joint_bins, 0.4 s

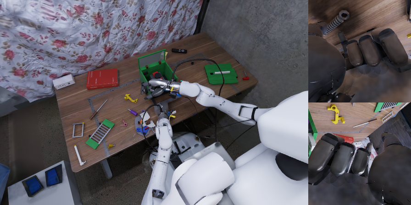R joints -42 -18 -43 -121 -30 -34 22, 491 176 223, -2 71 -70, -100 -2 1, 27, tips -63 -143 231, -62 -180 230, -25 -142 141, -5 -144 132, 11 -151 128. L joints 71 36 31 -125 61 20 -20, 415 36 22, 2 -27 -96, 99 11 0, 25, tips -69 146 215, -70 182 219, -35 149 126, -22 154 116, -3 163 109. Camera 30 341 963, 46 -23 -86, -45 -89 0

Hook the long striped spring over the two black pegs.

128 128 128 128 128 128 128 80 128 128 128 128 128 128 128 128 128 128 128 128 128 128 128 127 126 130 134 128 126 133 75 128 128 128 128 128 128 128 128 128 128 128 128 128 128 128
